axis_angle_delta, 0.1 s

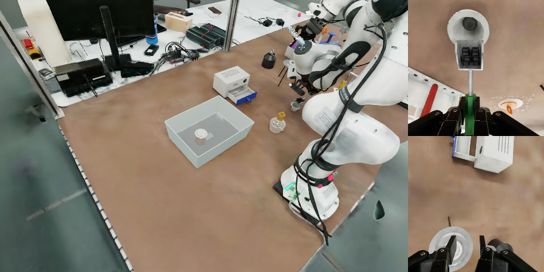R 495 7 239, 32 24 -92, 94 4 34, 37. L 283 61 100, -13 -58 -80, 98 -21 -1, 16. Camera -57 1133 788, 48 -45 -76, -62 -78 7

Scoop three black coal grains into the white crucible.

right position: 0.0 0.0 0.0; rotation: -0.63 -0.70 0.34 0.1; gripper: 3.7
left position: -0.1 0.2 0.8; rotation: -0.94 0.33 0.01 5.8; gripper: 0.0
